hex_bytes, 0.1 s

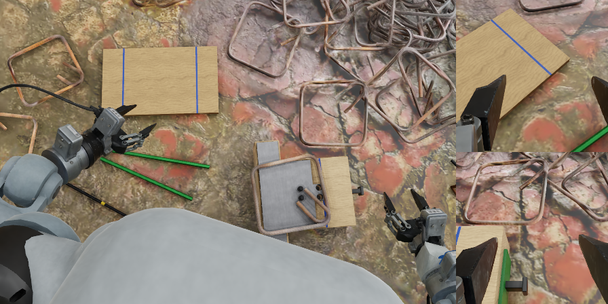R 381 949 83, -10 60 80, 99 2 11, 61. L -193 943 261, 55 60 58, 74 -3 -67, 64. Camera 1174, 0 98 18, 100 0 0

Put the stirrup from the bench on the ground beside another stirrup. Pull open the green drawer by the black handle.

7FC7DC8479347BA6FC9C188792F85F6E97A48ED60B
